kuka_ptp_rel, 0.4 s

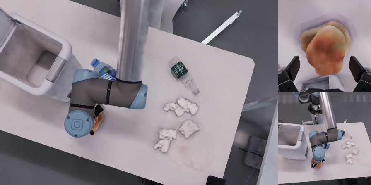R joints 130 -131 -75 -69 83 -45, 638 325 58, -1 -14 -99, 100 -7 0, 87. Camera 534 506 1116, -10 -11 -99, -73 68 0

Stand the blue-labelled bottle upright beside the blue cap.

PTP_REL {A1 3.27, A2 11.67, A3 -14.19, A4 11.16, A5 2.61, A6 -1.48}
GRIP(86.8)
